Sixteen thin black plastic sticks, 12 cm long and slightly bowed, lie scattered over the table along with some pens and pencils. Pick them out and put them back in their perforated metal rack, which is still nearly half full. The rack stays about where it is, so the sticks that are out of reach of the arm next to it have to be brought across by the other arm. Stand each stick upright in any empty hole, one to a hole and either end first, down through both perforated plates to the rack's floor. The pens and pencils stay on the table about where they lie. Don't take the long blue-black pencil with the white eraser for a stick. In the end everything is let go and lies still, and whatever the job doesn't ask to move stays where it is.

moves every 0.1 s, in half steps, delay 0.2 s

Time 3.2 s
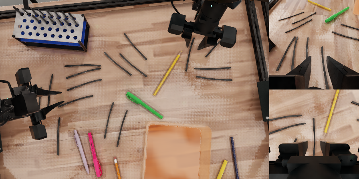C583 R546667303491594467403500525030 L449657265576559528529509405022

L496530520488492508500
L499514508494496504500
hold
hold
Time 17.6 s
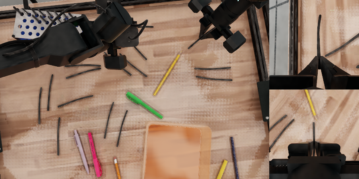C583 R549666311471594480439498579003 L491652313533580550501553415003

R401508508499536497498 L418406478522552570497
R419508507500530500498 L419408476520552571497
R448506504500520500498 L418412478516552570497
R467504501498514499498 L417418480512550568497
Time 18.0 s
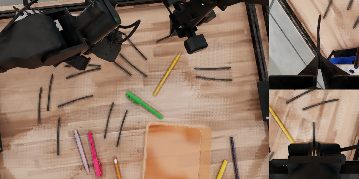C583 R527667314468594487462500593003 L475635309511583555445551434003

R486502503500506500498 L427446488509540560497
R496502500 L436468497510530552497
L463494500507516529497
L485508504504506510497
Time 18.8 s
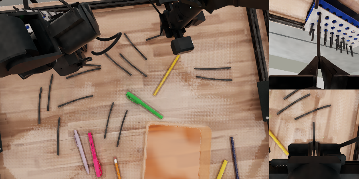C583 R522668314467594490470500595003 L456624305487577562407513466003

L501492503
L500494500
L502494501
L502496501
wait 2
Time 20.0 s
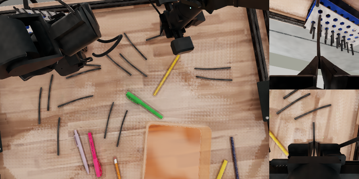C583 R522668314467594490469499595003 L456624306487576564407513465003

R500514500 L500518500
R500512500 L500524500
R500510500 L500530500
R500508500 L500536500
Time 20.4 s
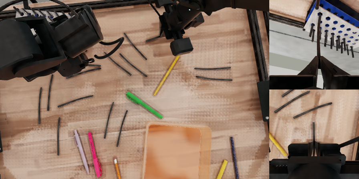C583 R522671314467594490469499595003 L456626306487576564407513465003

R502508501 L500536500
R500506500 L503534499
R499504502 L502534501
R500506500 L506544502499500506497
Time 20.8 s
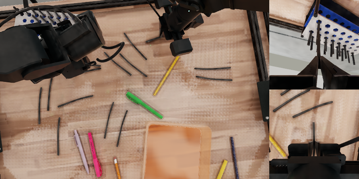C583 R522672314467594490469499595003 L456633306487576564407513465003

L507556503497500512497
L506550501496500509497
L504534502498500506497
L502516501
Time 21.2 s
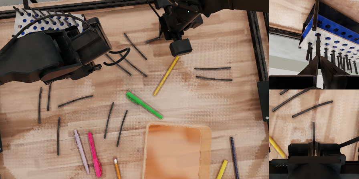C583 R522673314467594490469499595003 L457642306483576563407508465003

L500508500
hold
hold
R500500500497500501514 L501502498500500500514
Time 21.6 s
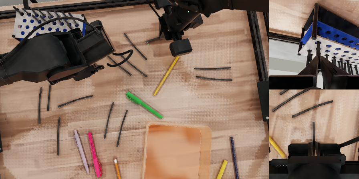C583 R522673314467594490469499595003 L457645306482576563407507465003

R502500501498500499514 L501500498500500500508
R502484501500500500510 L499484497499500502505
R506468502 L499468497
R540460478498506499500 L524450495502490475500
R576460454498512495500 L545440491503480451500
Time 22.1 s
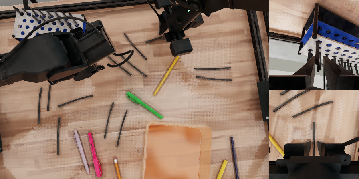C583 R522671314468594489469500595016 L457643306482576562406506465011

R604476436496518494514 L570474499498466429511
R612490426497522497514 L579514508491460420511
R613504424500522500509 L585544515482456416507
R610508425500520500500 L587552515475456420500
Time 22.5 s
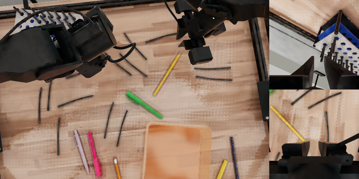C583 R537664305469595491478502597025 L467636305498580560421536450017

R592512437501516503500 L586556517470456422500
R572514448500514504500 L586556517466458422500
R546510468500510504500 L587556515461460424500
R530508480499506502500 L586556513457462427500
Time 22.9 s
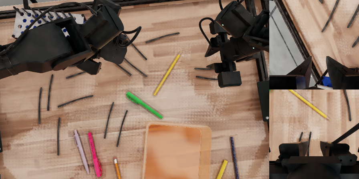C583 R557665291467594496490501600030 L484647309526583550470556423021

R512502492 L585554510453466428500
R503500497 L579554508449470430500
L565542506455478442500
L552534505461484453500
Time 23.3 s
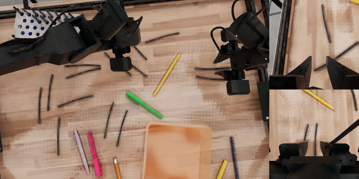C583 R563667287466594498494500600030 L501659311555575537518532407021

L534522502474492469500
L522512500484496480500
L509504499493498491500
hold
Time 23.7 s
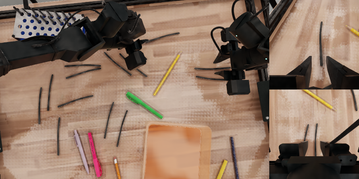C583 R563667287466594498494500600030 L510665312571565527534502406021

hold
hold
hold
R500510500 L507512499
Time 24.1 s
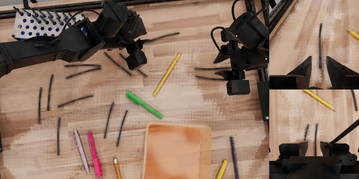C583 R563667287466594498494500600030 L511666312573563526534499406021

R498522499502502501500 L510524498
R497528501 L510530498
R497526501 L508530501
R500522500 L506522502
R498516499 L504516502
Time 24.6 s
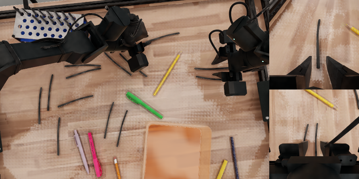C583 R562670287465594499495500600030 L512670311573563525533499406021

R500510500502500501470 L502510501500498500478
R500506500500500500470 L502504501500498500478
R500502500500500500483 L499504502500500500489
R496496498
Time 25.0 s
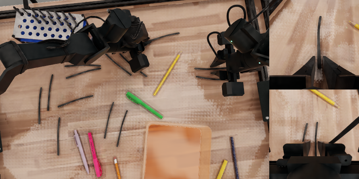C583 R562673287465594499495499600010 L513673312573563526534500406007

R499496497
hold
hold
hold
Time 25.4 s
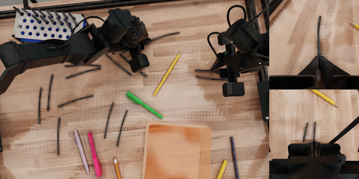C583 R562673287465594499495499600003 L513673312573563526534499406003

hold
R490492504 L493488501506500507497
R481484509501498503498 L485476504513502514497
R454464522499496506498 L464448508526510531497
R434450533501496507498 L446422514538516542497
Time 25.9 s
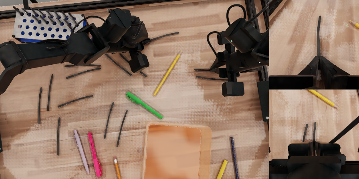C583 R561672287465594499495499600003 L512673312571565527534502406003

R416454544 L432404512545522552497
R406468551 L422402510547524557497
R404488557499502497498 L413402504544528560497
R406502558498502495498 L412400502541530561497
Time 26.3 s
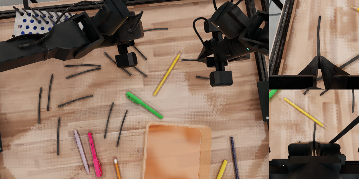C583 R547664294462592499493498600003 L501658314553576538516535408003

R420512549500502496498 L411402499537532561497
R434514542502502496498 L409404498535532561497
R459512526 L407404495531534561497
R474510515 L407402493528534562497
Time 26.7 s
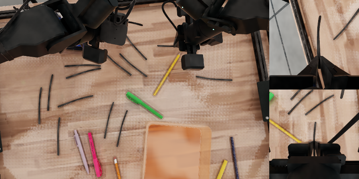C583 R530665305464593499494499600003 L483639315530581550475557422003

R489504506 L406406490525534565497
R497504501 L402410491524534567497
L406428486517534568497
L410444486510534567497
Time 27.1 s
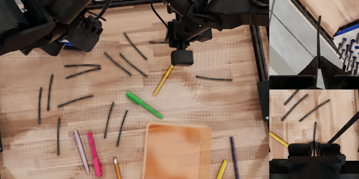C583 R525666308465594499494499600003 L465620314508580560434549443003

L437492490501526553497
L463534491494520539497
L484556496494508519497
L496552500498502506497
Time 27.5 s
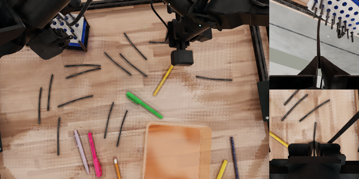C583 R525666308465594499494499600003 L449613311489576564409519463003

L500534500
L500520500
L502506501
hold
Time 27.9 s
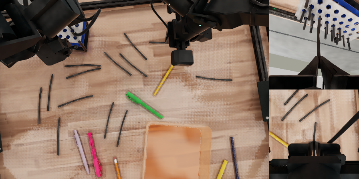C583 R525666308465594499494499600003 L448623311486577563407512465003

hold
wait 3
R499502502 L503504499
R499502502500502500498 L504508500498502504497
R502508501 L504512502
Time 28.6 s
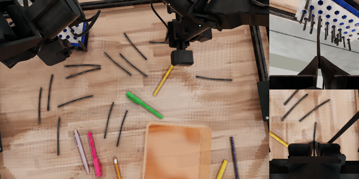C583 R525666308465594499494499600003 L448623311487577563407513465003

R500512500 L501516503
R500514500 L499524502
R500512500 L500532500
R499514502 L500534500
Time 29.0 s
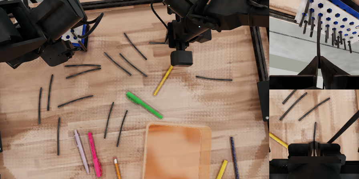C583 R525668308465594499495499600003 L449626311486577563407512465003

R500512500 L502534501
R501510498 L501532503
R500506500 L499532502
R500506500 L504544502498498504497
